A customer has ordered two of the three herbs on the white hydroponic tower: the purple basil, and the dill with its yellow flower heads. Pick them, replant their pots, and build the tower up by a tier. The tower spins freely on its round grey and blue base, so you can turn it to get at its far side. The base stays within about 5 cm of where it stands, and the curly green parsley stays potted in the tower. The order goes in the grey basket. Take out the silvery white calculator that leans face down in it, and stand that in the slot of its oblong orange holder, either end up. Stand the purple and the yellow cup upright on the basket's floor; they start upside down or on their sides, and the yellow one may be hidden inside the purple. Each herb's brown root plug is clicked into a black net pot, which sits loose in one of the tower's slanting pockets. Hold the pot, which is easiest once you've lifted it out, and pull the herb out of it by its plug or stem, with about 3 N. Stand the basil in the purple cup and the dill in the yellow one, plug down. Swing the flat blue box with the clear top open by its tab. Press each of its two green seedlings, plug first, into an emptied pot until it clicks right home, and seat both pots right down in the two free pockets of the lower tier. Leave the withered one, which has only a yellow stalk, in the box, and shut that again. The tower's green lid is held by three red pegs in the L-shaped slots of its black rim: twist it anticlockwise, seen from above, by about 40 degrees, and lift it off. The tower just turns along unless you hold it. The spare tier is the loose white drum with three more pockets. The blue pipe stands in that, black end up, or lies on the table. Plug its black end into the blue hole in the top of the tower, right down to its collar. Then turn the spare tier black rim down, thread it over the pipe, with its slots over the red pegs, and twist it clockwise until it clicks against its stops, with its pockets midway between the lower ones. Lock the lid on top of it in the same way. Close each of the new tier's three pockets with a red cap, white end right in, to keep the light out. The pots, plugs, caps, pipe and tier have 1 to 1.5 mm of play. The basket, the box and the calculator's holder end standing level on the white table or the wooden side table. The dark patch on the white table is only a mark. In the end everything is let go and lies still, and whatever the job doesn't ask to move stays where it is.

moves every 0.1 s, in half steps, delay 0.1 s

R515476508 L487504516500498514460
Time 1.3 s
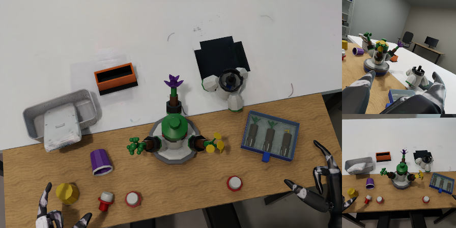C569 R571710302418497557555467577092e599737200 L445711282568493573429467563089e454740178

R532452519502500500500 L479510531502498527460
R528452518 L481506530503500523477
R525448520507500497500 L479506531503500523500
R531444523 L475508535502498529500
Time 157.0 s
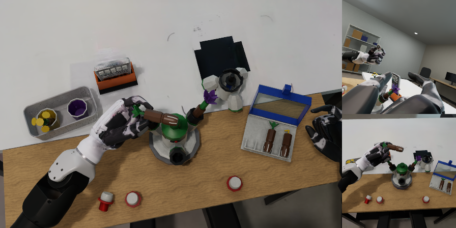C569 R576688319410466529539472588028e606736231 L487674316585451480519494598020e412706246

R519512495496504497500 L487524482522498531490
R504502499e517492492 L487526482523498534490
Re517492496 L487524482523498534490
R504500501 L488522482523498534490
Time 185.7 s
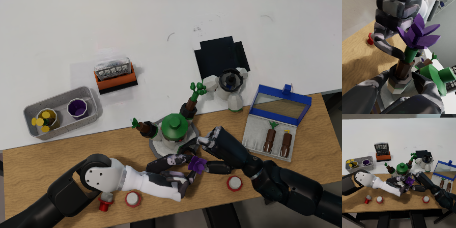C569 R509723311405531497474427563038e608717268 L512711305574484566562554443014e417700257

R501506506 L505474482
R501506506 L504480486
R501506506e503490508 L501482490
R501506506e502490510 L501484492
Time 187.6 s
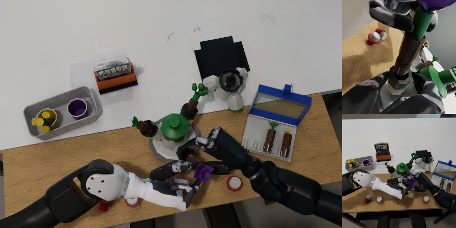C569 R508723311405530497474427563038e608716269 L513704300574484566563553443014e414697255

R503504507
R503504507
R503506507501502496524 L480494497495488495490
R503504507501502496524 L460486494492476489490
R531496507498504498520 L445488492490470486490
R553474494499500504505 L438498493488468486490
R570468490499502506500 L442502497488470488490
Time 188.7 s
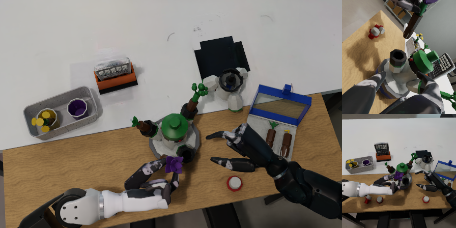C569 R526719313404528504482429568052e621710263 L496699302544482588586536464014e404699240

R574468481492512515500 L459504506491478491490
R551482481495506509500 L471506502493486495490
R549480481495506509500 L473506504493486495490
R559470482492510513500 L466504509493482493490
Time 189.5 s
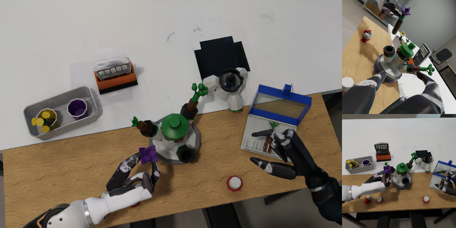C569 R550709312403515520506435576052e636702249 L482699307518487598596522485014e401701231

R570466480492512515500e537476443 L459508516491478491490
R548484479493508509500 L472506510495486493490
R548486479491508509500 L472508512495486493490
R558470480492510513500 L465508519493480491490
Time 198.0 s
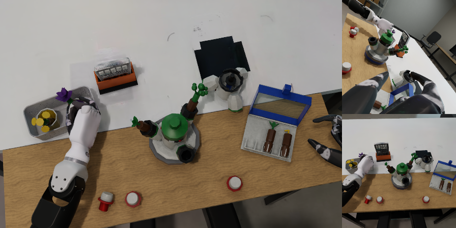C569 R575697319409525532511441580037e641702232 L437726344437526573574492567027e418719238

R489510533510490461500 L506454456497498492500
R492514529508490461500 L492450460498496488500
R493516523508490461500 L480446455499496482500
R495516521510490461500e497484534 L475448448497494477500
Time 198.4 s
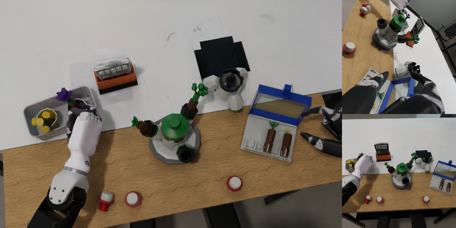C569 R572702323416548526488438577037e642698239 L438717336439534572572486568027e414718232

R495516518509492467500e496488528 L468454441497494477500
R496516516506494473500 L469458437497496477500
R494516511504494474500 L470468441497498481500
R497512510506494475500 L468472441499500482500
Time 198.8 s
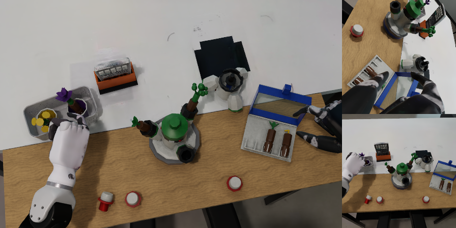C569 R570708325428565523468440573037e641695245 L433708324446546570567474569027e407714223

R499512510506494475500 L467474435499500480500
R499516510506494475500 L462474430499500480500
R499516510506494475500 L464476428498504484500
R497516510506494475500 L462478428498506486500
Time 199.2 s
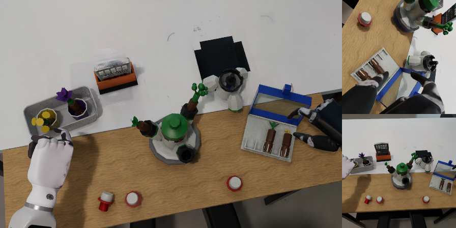C569 R569713325439576521454444569037e641693248 L428702312456553572565463567027e401709211

R497516508506496475500 L462480428498508486500
R499506508504498486500 L471492451497502492500
R497506506504496486500 L471496451497504493500
R497516504503494478500 L475490440498512490500
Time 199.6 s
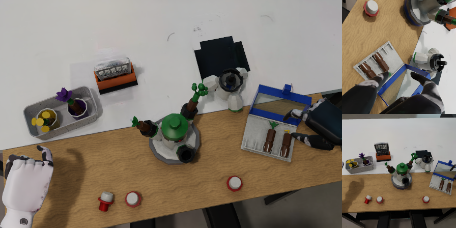C569 R569715326447582521447448567037e640692250 L424699303464556574565458563027e397702198

R495520503504494474500 L462484428496512489500
R495504505504496484500 L469498451495506495500
R493510505507494481500 L481510479493500503500
R493526503507492469500 L495514493
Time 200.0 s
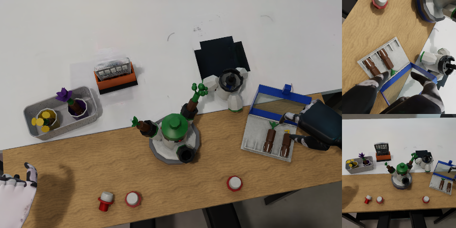C569 R568720326460589521437456564037e639691253 L420696295471558577566454559027e395695188

R488532500505490464500 L500506498
R483524504509488465500
R483524506509488465500
R481526503507488467500
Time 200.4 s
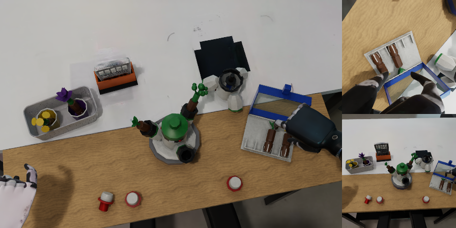C569 R567729325487597522421477557037e636691259 L420696295471558576566455560027e394695188

R481526505507488469500
R481522505508490473500
R483512506507492481500
R487510504504494488500
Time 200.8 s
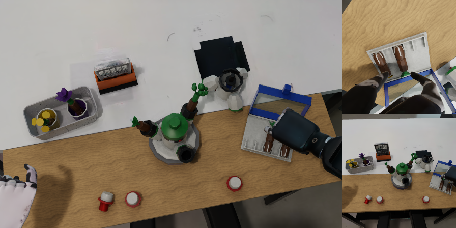C569 R565735325503597525415489551037e633692263 L420697295471558576566455560027e394694188

R493510507503498492500
R497514506501498494500
R497514506501498494500
R499514506501500494500
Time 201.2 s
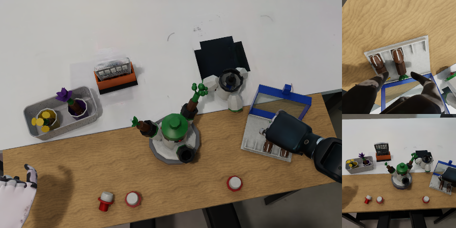C569 R564737325507596526413493549037e631693265 L420697295471558576566455560027e394694188

R499514506501500494500
R499512506503498494500
R499506506
hold
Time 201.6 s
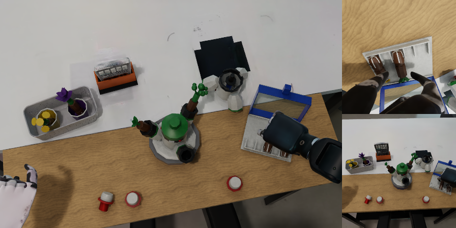C569 R564739326509596526413495548037e630694266 L420697295471558576566455560027e394694188

R501498504
R501498504
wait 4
R503516507
R506534511
R503540508498498502500
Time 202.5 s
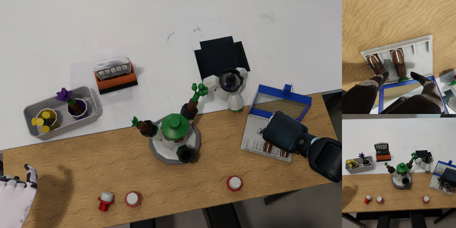C569 R565741328510595528413495548037e630695266 L420697295471558576566455560028e394694188

R502538502
R502524500
R501512496
R499504496498500500464
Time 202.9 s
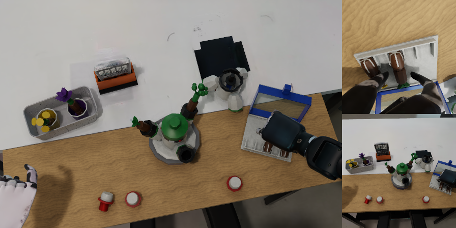C569 R565745329509596527412495548037e629697266 L420697295471558576566455560028e394694188

R499504496498500500464
R498504498500500500487
R499504496500500500487
R499502496498500502487
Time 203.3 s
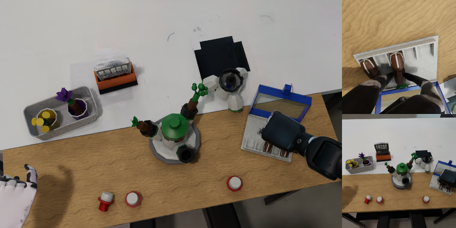C569 R565745329509596527412495548017e629697266 L420697295471558576566455560028e394694188

R499480496
R498458498
R496432497
R498412502e516442514
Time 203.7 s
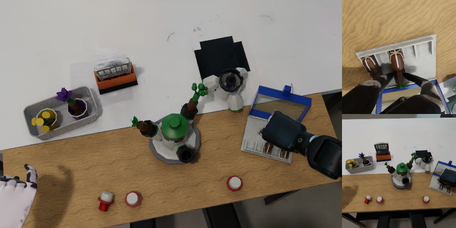C569 R564739327508597524412496548017e630693267 L420697295471558576566455560028e394694188

R503436507e513454510
R506464511506500499490
R506490503
R500498498
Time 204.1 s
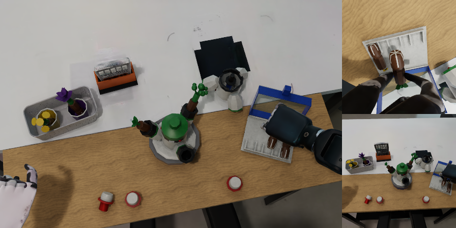C569 R565733328509596526412495547017e631689268 L420697295471558576566455560028e395695188

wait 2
R484482500492500513490 L514504502498504484506
R470466500484500526490 L530510504495506467506
R467452507483500532490 L538512504494508461500
R464450509483500534490 L540510506496510459500
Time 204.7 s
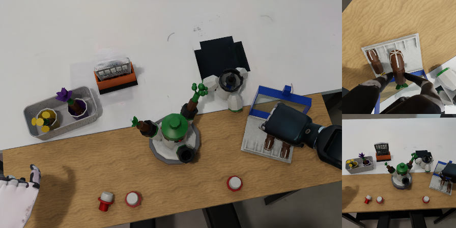C569 R559727327492599514414486548018e630688269 L425699294487567574559445560031e396698189

R465454507481498534490 L540508506496510459500
R463454507481498534490 L540506506494510459500
R461454506483500534490e489488517 L542502506494510461500
R460452508483500534490e489490517 L540500506494510461500
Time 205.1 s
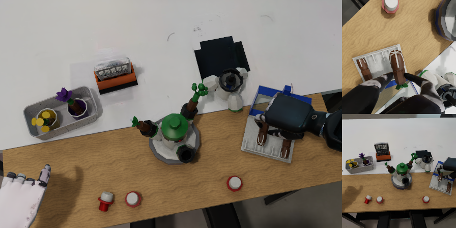C569 R552719327469595500418474551018e629687272 L433701295512571570546434559031e398703191

R465452507481498532490 L540500504494510461500
R464452509481500534490 L540500504494510461500
R459454506481498534490 L540498502492512460500
R459456504481498534490 L540496502492512460500
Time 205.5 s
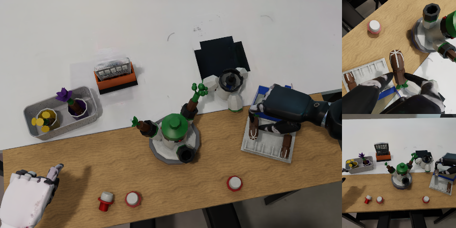C569 R545710328449585486425463555018e626687274 L441701295536569563531427561031e400708194

R459456504481498536490 L536494503491510462500
R459458502481498536490 L536494501491510462500
R459460502481498534490 L536494501489512462500
R458460500479498533490 L534492501489512462500
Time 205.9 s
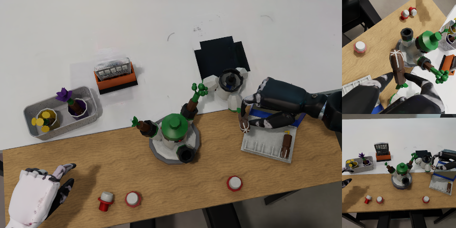C569 R539703328433570476433456559017e622691276 L448701295556562556519426564031e403711196

R458458500479498535490e462544511 L532490503489512462500
R458458500479498535490e456552508 L532490503489512462500
R454464497476498537490 L530488502489510462500
R454474495475496535490 L530486500489510462500
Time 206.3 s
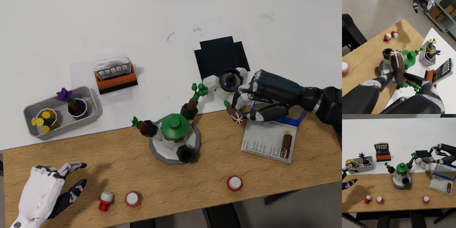C569 R530692328418546466444449565017e615697279 L455698294577547544503428570031e406716199

R458468498477498535490 L526486502487510462500
R459462502477500535490 L526486504487512462500
R458462500477498535490e443554500 L521486505487510462500
R458464498477498535490e436558499 L521486505485510461500
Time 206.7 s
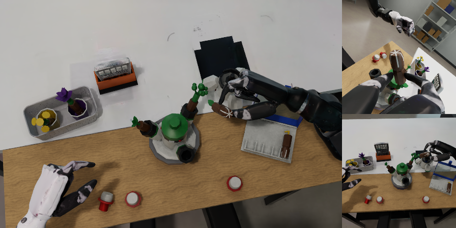C569 R524683329410521462457447573017e607705280 L460695294590528534491436576031e409720201

R454466495476496537490 L519486507485510461500
R453470493474496537490 L519486509487510462500
R456462498476498537490 L517486511487510462500
R456462496477496535490 L515486510485510461500
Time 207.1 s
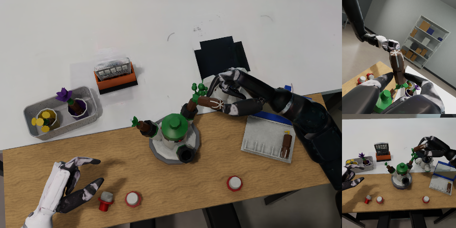C569 R516676329409494459467450580017e596712279 L463692295597506525482448583031e413724204

R454460493476496537490e425542491 L514486512485510463500
R456458496478496537490e419542488 L514486512485510463500
R453460493476496537490 L512484516485508461500
R453462493476496537490 L512486518485508461500
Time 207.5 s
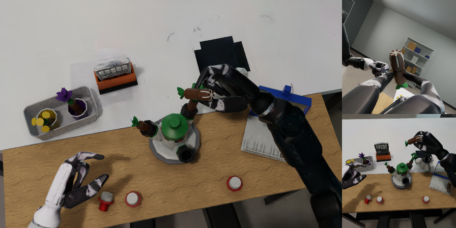C569 R508668329414467461477456587017e583718278 L466689296597483518477462590031e418728207

R456458494476496537490 L511486520485508461500
R456458494476496537490 L511486522485508461500
R469474491486496524490 L511486524485508461500
R485490492494496511490 L510488526485508461500e518510527
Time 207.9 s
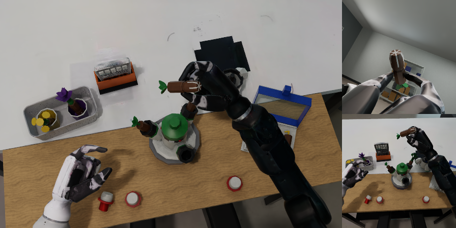C569 R501662328422448464483462591017e574721277 L467686299591463515475476594031e422731211

R498498498 L512488528485508461500e514506528
L514488530485508463500
L518488531487508464500
L521488533485508461500
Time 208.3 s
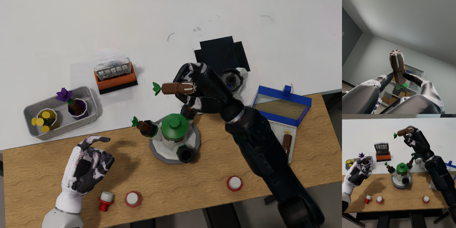C569 R501662328423447464483463591017e571721276 L469683304580442515476493597031e426733216

Re491506495 L525490534485510461500e527508538
Re491504495 L527488534485512461500e520502541
L533486537485512463500
R494502497 L537484538487512464500
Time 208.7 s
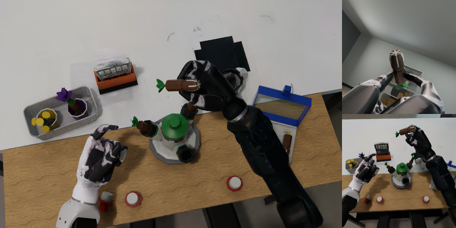C569 R503661329423446465485463592017e570722276 L473681312561423518485511598031e433735223

R494502497 L545482535487514464500
R496502497 L547482535485516463500e545504549
R496502497 L556480534485518463500e545500551
R496502497 L560476535487518466500
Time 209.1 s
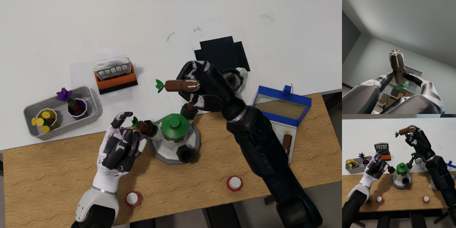C569 R502661329424446465485463592017e570722276 L481678318542412522499524597031e443736231

R496502497 L560472529488516470500
R496502497 L555472524492514475500
R496502497 L546474517493512479500
L529484512496508487500
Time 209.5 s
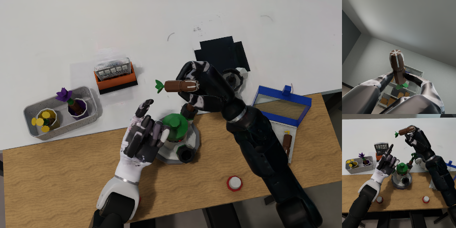C569 R502661328423446465484463592017e570722276 L489675322531408524511529595031e449736237

L519484509499506494500e509492522
L515482508499504496500e505490521
L517480509499502496500
L513482506
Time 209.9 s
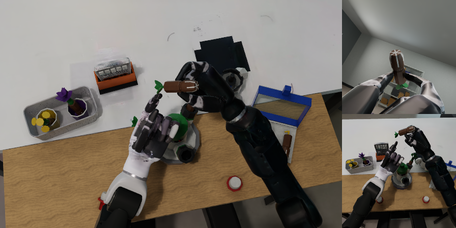C569 R502662328423446465484463592017e570722275 L492672324528407525514530594031e452735241

L515484506499504496500
L513486506
L513484506498502498500
L511486506499502496500
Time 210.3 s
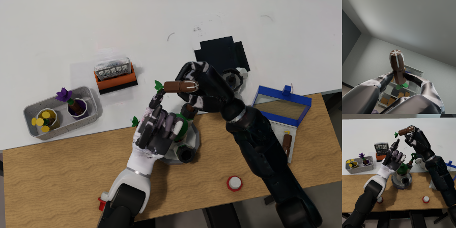C569 R502662328423446465484463592017e570722275 L494669325527407526516531594031e454734243

L508490503
L506494501
L502498500
hold
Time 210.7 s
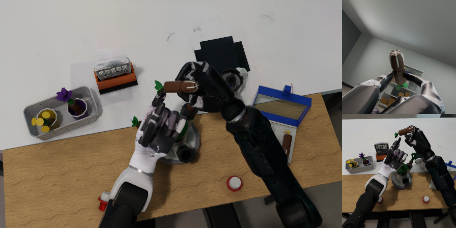C569 R502662328423446465484463592017e570722275 L495669325526407525517530594031e455733245

hold
L507484505498498502500
L513470508496496501500
L518462505500496502500
L516462502
L512470504500498500500
